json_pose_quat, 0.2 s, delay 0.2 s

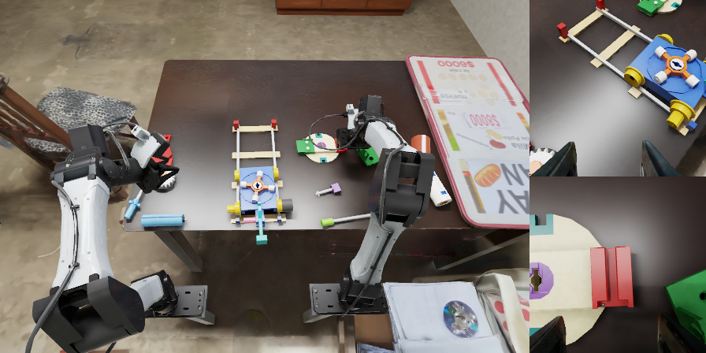R 494 -309 80, 49 2 -87, 3 -100 0, 57. L 291 227 247, 55 -56 -62, -71 -70 0, 41. Camera -98 -2 843, 51 -2 -86, -2 -100 2
{"right": {"position": [0.494, -0.309, 0.080], "rotation": [0.004, -0.967, -0.014, -0.254], "gripper": 0.057}, "left": {"position": [0.291, 0.227, 0.247], "rotation": [0.167, 0.830, -0.350, 0.402], "gripper": 0.041}}

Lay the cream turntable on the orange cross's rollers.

{"right": {"position": [0.499, -0.307, 0.076], "rotation": [0.005, -0.966, -0.016, -0.257], "gripper": 0.058}, "left": {"position": [0.291, 0.226, 0.247]}}
